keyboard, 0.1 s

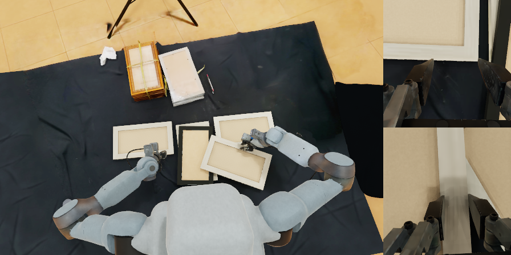R 276 1419 333, -41 91 4, 34 11 94, 28. L -202 1356 287, 5 91 42, 99 -11 12, 51. Camera 1495, -2 95 31, 100 2 0

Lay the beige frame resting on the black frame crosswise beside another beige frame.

R> d14 f3 s6 q6 x28
